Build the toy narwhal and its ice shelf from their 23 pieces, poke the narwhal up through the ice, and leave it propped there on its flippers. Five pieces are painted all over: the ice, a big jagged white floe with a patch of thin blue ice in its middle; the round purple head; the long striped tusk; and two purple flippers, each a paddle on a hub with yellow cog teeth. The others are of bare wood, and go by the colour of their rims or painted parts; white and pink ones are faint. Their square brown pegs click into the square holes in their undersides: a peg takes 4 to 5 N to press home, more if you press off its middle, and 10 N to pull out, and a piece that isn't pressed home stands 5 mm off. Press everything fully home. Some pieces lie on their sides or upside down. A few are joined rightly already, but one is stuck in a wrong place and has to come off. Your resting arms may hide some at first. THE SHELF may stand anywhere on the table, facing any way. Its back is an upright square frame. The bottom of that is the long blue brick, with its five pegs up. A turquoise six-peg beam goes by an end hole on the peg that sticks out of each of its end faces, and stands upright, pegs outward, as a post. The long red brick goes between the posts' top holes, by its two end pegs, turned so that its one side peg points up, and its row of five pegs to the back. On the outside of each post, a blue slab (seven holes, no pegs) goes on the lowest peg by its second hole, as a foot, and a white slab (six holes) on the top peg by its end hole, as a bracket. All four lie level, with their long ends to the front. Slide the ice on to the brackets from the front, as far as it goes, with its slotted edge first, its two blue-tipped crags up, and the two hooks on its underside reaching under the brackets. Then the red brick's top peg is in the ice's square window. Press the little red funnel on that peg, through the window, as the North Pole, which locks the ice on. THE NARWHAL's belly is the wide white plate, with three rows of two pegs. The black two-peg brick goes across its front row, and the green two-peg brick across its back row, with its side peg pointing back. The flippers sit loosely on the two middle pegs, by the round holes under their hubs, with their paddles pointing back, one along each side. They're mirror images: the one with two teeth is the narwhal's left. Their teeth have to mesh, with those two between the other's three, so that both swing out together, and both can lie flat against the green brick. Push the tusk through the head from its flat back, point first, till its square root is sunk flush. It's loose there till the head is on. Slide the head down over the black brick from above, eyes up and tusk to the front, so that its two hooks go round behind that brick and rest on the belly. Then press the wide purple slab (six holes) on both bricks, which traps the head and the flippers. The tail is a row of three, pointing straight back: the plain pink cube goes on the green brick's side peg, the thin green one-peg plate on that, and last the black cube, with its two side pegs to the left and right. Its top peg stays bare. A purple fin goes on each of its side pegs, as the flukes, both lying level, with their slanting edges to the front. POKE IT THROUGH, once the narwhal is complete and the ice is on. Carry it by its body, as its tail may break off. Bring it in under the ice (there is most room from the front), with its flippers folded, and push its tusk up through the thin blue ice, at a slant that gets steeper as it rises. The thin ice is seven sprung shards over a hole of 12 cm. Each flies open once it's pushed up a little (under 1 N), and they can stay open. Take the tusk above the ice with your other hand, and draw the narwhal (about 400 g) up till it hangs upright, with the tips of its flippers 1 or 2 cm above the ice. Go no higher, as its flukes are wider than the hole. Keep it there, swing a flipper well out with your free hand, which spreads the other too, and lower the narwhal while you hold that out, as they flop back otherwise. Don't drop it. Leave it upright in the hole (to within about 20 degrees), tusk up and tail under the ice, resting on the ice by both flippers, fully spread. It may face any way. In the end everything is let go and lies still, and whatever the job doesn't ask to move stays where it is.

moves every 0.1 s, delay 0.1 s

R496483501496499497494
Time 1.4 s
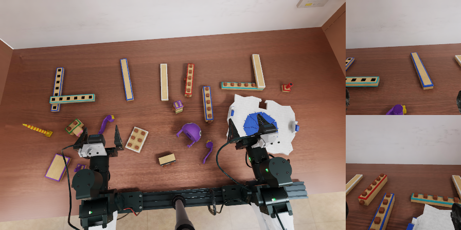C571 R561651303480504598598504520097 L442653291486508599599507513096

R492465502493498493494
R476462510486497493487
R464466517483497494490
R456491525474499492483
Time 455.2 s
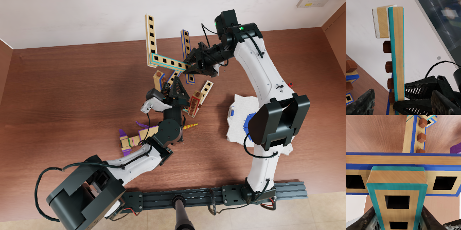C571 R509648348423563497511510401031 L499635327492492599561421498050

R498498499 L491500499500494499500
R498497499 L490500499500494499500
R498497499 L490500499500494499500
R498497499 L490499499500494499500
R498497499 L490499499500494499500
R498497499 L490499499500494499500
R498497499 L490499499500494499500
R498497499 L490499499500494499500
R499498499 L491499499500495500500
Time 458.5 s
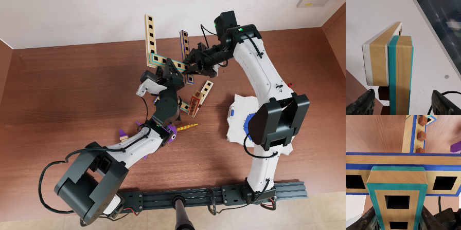C571 R508648347422562497511509401031 L493632341483491598559419503050

L508504501500504501500
L508507500499504502500
L507508501498504502500
L507509500498504502500
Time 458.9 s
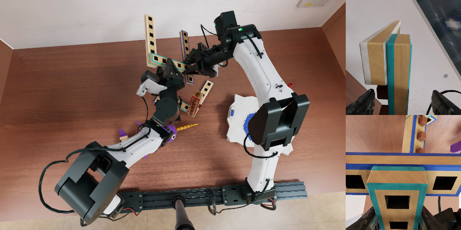C571 R508648347422562497511509401031 L493631341484491598559419502050

L508508499499504502500
L508508499499503502500
L508506500499503502500
L507507501498503502500
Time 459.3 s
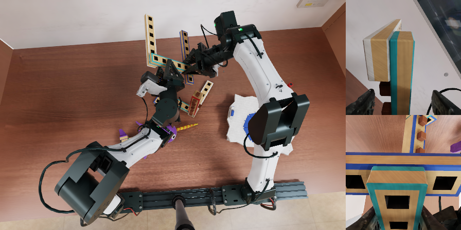C571 R508648347422562497511509401031 L493632340485491598560420502050

L506506501498503502500
L506506501499503501500
L506506501499503501500
L506506501499503501500
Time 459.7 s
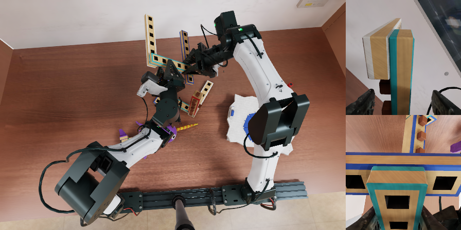C571 R508648347422562497511509401031 L493632340485491598560420502050

L506506501499503501500
L506506501499503501500
L506506501499503501500
L506505501499503501500
L504503500
L503502500
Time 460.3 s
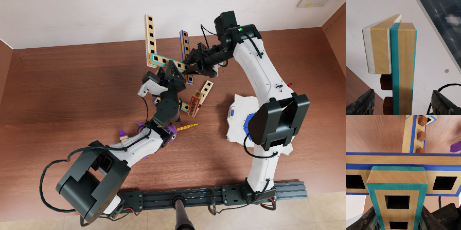C571 R508648347422562497511509401031 L494633340487492599561421501050

L502501500
hold
L501501500500500500460
L501501500500500500460
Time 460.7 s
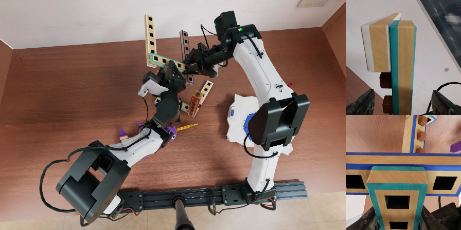C571 R508648347422562497511509401031 L495633340487492599561421501030

L501501500500500500470
L502500500500500500485
L501500500500500500485
L501500500500500500485
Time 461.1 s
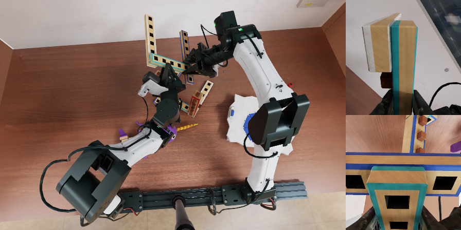C571 R508648347422562497511509401031 L495633340487491599561421501015

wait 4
R501499500500500500516
R501499500500500500516
R500499500500500500514
L499497500
R502502501 L498495500
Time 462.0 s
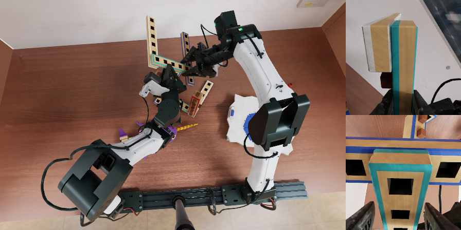C571 R508648347421561496512509401046 L495635340488492599561421502015

R502502501 L498495500
R523479503503500500500 L498495500
R544457506505500502500 L498495500
R536461504513495500500 L498495500
R520484502520491497500 L496496501
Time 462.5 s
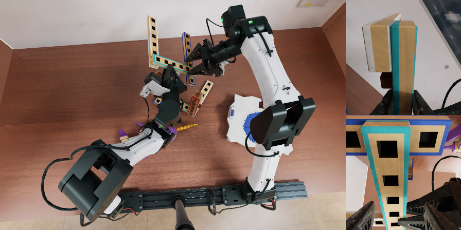C571 R516634346419559499511512401046 L496635340488492599561421501015

R504508498523484492500 L496496501
R500507496528481490500 L497496500
R501501497535477489500 L498496500
R504500496538475487500 L498496500
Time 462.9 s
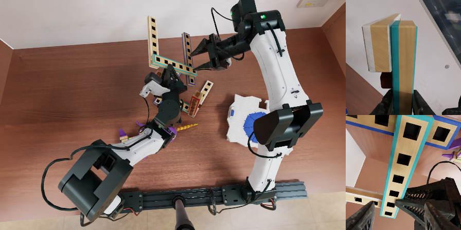C571 R516634344422562500527535410046 L496635340488492599561421501015

R504501495539473486500 L498496500
R504504496540472485500 L498496500
R505505497540471484500 L489481500504498499490
R505504496539471483500 L479467500507496499490
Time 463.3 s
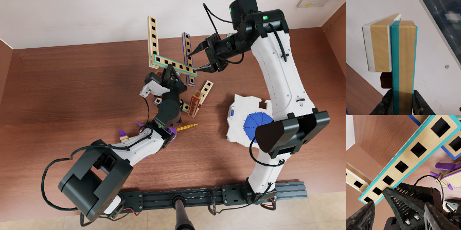C571 R515630341426567506552562441046 L496635340488492599562421501015

R506504497539471483500 L476456499511497500490
R506504497539470483500 L478450497513498501490
R506504497538470482500 L482437496517499503490
R506503497538470481500 L484424496520500505490
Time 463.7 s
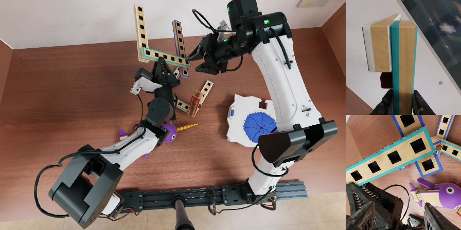C571 R514628338431571512570570485046 L488623340482481597562421496015

R505503497537469480500 L477413490524498509490
R506503497537469480500 L471405483527497514490
R506503499537469480500 L467407475526493520490
R507504499536470479500 L468411471525490524490
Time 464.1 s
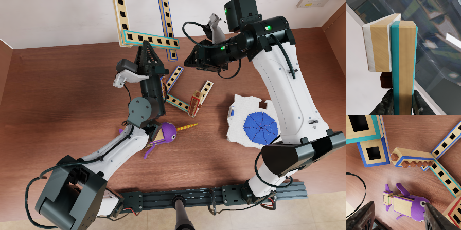C571 R514626335435574520575557533046 L477599336479458588570431483015

R507503498536470478500 L469415466525486529490
R506503498535470477500 L469418462524483533490
R506502498535470476500 L474429464519479538490
R507503499534470476500 L479437467515477541490
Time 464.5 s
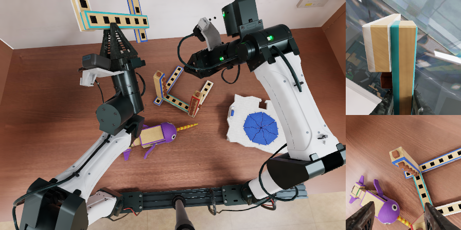C571 R513623332439574528565526571046 L463578327479435573589456487015

R507503499534471475500 L486451475509475544490
R507503500534471474500 L491462483504474545490
R506503499533471473500 L498481497497476545490
R507502500533472472500 L502493507493478545490
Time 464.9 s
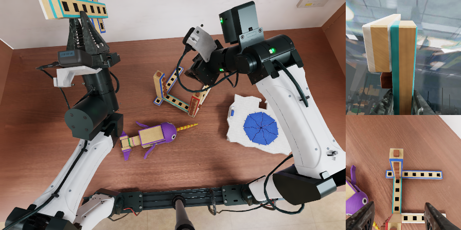C571 R513620330443574537541487590046 L456569324488429569599497514015

R507503501532472471500 L508532527482484545490
R507503500532473471500 L512564542473487544490
R507502501532473470500 L524577540472494541490
R507502500532474469500 L533582535472498539490
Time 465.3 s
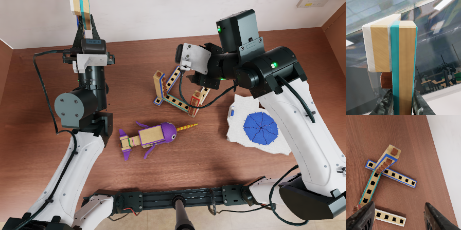C571 R512618327446571545508451587046 L457586335502452588587544522015

R507502501530476470500 L538580524476502536490
R507504502527479471500 L539576516479504534490
R508505504522483473500 L543573508482505533490
R508507505519486476500 L543572503484504532490
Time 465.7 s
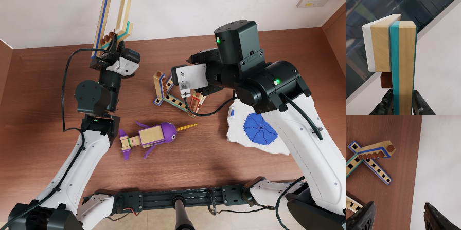C571 R512615325448568553475429566046 L466612342515484598567574502015

R507508506514491481500 L550567494489507533490
R507508506510494484500 L554563488493509534490
R504516510503499488500 L559551480501510534490
R502523513498503491500 L562541475507511534490
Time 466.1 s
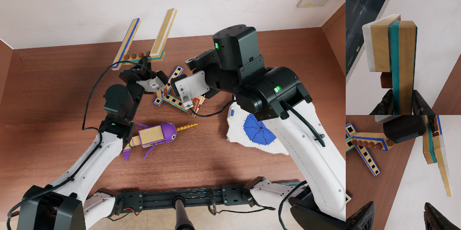C571 R512614325451567556460426554046 L485632338530502595539591486015

R502523513497504493500 L559528471512511531490
R502523513497504494500 L553521469514509528490
R503521512497504494500 L541516473513506523490
R503520511497504494500 L532514477511505519490
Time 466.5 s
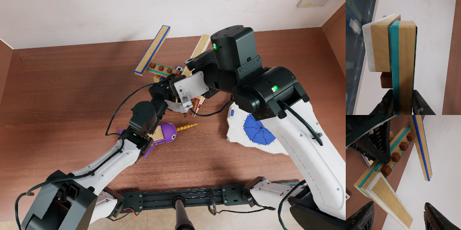C571 R512615325451567556460426554046 L505638328544499590511599496015

R503519511497504494500 L516516488507501512490
R503519511497503494500 L506518495504499507490
R503519511497503494500 L503517498501500504490
R503519511497503494500 L504513497499502503490
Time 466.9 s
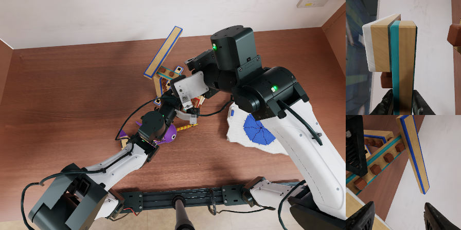C571 R512615325451567556460426554046 L509642325546498589501600502015

R503519511497503494500 L506507496499503502490
R503519511497503494500 L505504497
R503515509498503495500 L505504497
R504508505499503497500 L505503497
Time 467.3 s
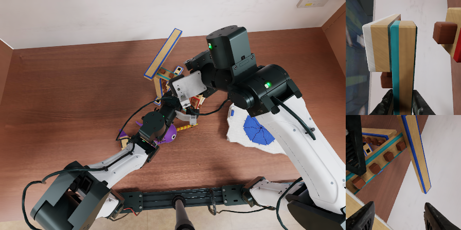C571 R512619327455570555458429556046 L509643325546499589500600502015

R504503502 L505503497
R503502501 L505503497
R502502501 L505503497
R502502501 L505503497
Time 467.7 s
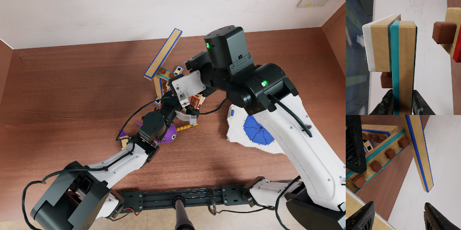C571 R512619328456570556458429556046 L509643325546499589500600502015

R502502500 L505503497
R502502500 L504503497
R502502500 L503503498
R502502500 L502503499
R502502500 L502503499
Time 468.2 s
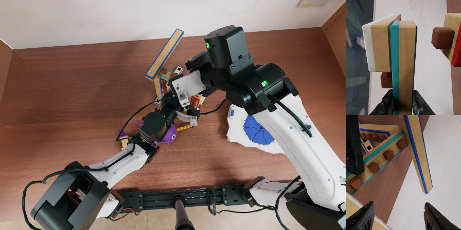C571 R513619328456570556458429557046 L510643325547499588500600502015

R501502500 L501503499
R501502500 L501503499
R501502500 L501503499
R501502500 L501503499
R501502500 L501503499
L501502500
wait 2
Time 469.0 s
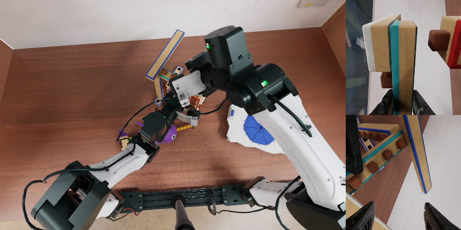C571 R513619328456571556458429557046 L510644325548499588499600501015

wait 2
L501503499501501499490
L502505499
L502508498
L501506499
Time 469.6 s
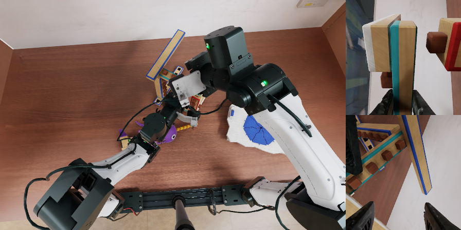C571 R513620328456571556458429557046 L511645324548498588500600502015

hold
hold
hold
L496499502
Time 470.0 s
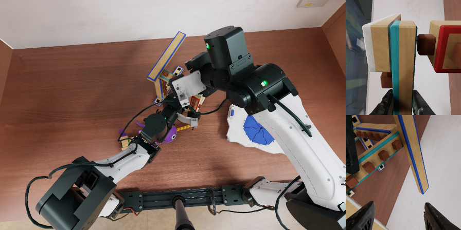C571 R513620328456571556458429557046 L511646324549499587500600502015

L493500504501499500490
L491501506
L491502506
L495502503
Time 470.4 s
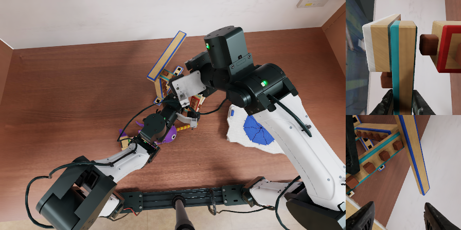C571 R513620328456571556458429557046 L510646325549498587500600502015

L500501499
L502500498500500500490
L502500499
L503500498500500500490
hold
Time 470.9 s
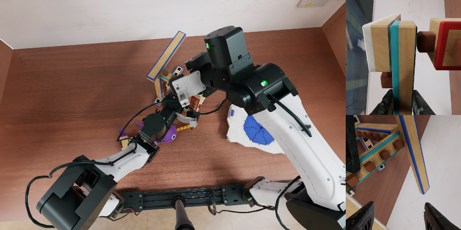C571 R513620328457571556458429557046 L511646324550498587500600502015

hold
L498500501
L498500501
L498500501
L498500501
L498500501
hold
L496499502500497500490
L494499504500495500490
L493499504500495500490
L497499501500498500490
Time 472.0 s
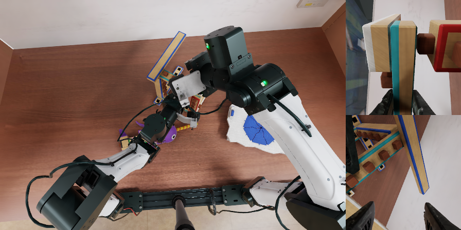C571 R513620328457571556458429557046 L510646325548498588500600502015

L501499499500501500490
L503499499
L503499498
L502499499
hold
